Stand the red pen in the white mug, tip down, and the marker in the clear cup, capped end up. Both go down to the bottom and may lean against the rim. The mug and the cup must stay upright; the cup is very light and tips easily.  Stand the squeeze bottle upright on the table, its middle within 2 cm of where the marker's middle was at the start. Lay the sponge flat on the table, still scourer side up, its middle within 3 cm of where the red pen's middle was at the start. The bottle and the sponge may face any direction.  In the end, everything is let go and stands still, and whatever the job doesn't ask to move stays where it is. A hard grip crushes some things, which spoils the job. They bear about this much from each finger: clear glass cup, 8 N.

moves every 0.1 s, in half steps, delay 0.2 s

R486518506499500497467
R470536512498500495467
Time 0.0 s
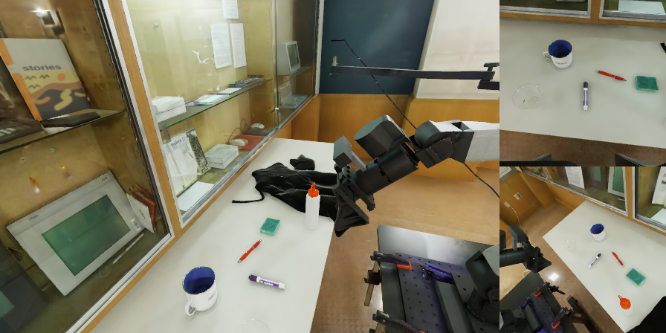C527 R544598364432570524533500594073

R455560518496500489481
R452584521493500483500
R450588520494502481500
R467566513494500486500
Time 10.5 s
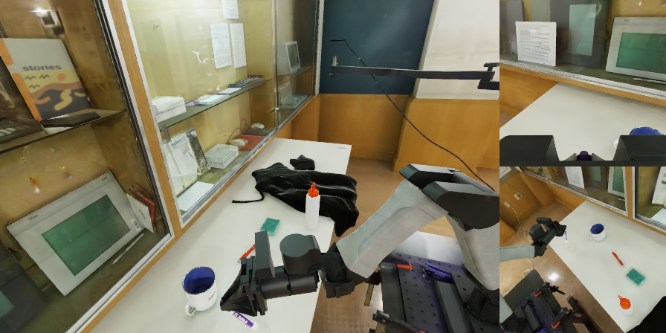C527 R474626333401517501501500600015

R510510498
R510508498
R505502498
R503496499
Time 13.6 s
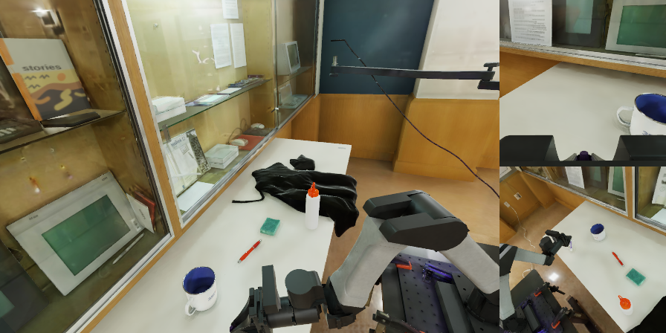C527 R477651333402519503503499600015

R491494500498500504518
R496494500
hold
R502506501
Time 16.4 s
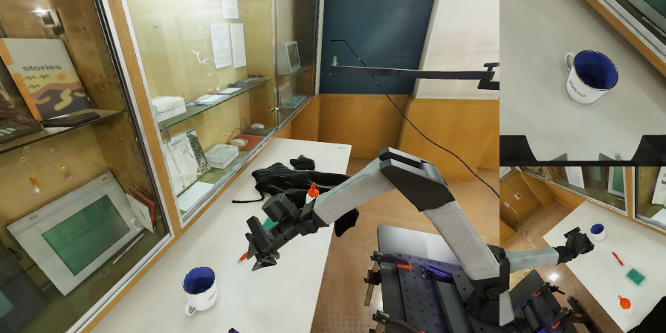C527 R489651383423562488459466585036

R504518589531476486500
R504520584528476487500
R500522578528476487500
R496522567528478489500
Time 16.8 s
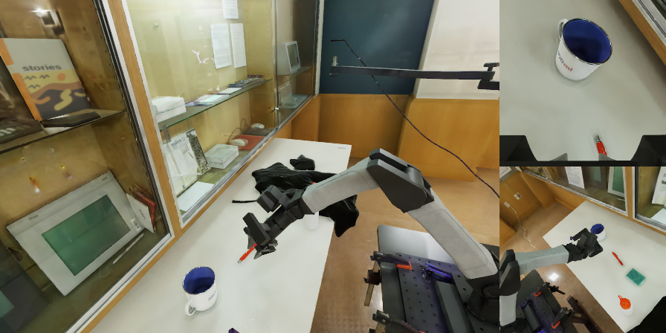C527 R490655397430571488448462576036

R496520558525482490500
R498518550523486489500
R502512541520490492500
R502514537518492491500
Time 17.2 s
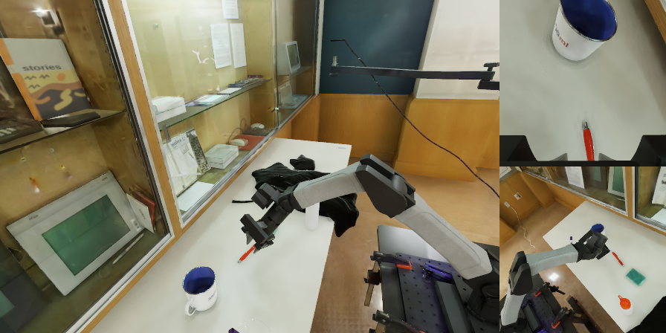C527 R489659404436576488439459567036

R503516530513494491500
R500518527513494491500
R502518523513496491500
R502518523512496493500
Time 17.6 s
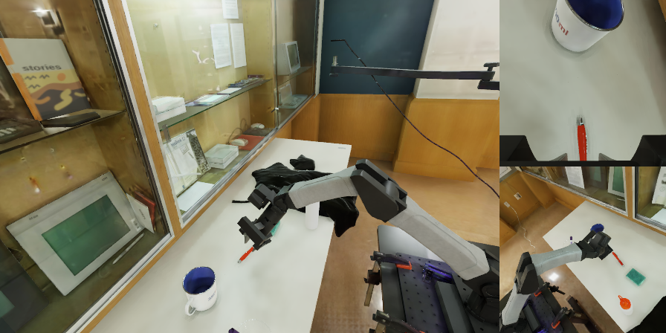C527 R487661407438578490435457562036

R501516521512496493500
R503514517511496492500
R505510513508498493500
R506506510507498495500
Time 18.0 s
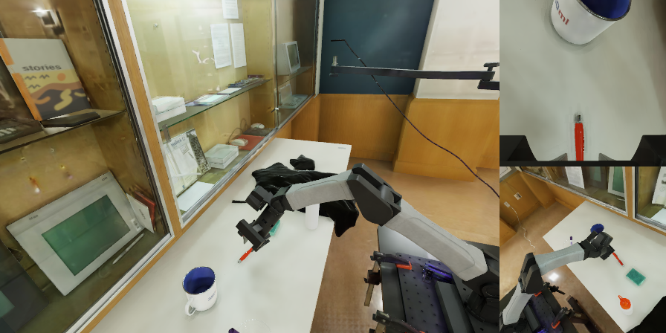C527 R486663410440580491433456560036

R505502507506498496500
R505502507504498495500
R506504505504498495500
R504502506
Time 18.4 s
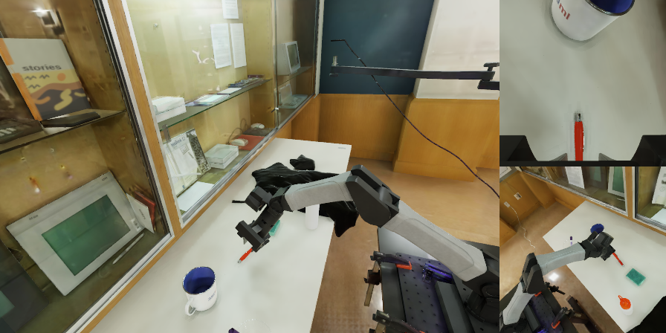C527 R487664410441581492432456559036

R505504504
R504504502
hold
hold
